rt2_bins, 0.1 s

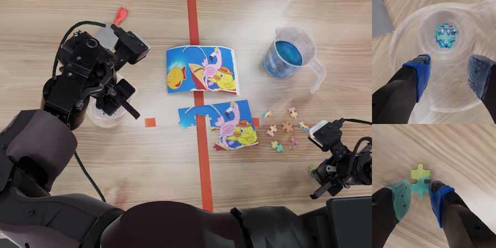R 179 -227 12, 17 14 -98, 58 -81 -1, 14. L 313 193 91, 15 -15 -98, -72 -70 -1, 28. Camera 2 199 853, 31 -18 -93, -6 -98 17

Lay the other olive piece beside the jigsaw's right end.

0 128 128 128 128 129 128 222 128 128 128 128 128 128 179
